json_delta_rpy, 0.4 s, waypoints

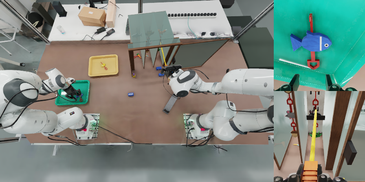R 451 -222 250, 86 8 -51, 11 -99 3, 22. L 229 622 59, -40 -18 -90, 41 -91 0, 46. Camera -33 28 1051, 32 1 -95, -1 -100 -2

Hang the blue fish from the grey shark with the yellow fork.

{"right": {"position": {"x": 0.1, "y": 0.2, "z": 0.2}, "rotation": {"roll": -0.1, "pitch": 0.0, "yaw": 0.0}, "grip": 0.00}, "left": {"position": {"x": -0.3, "y": -0.2, "z": -12.9}}}
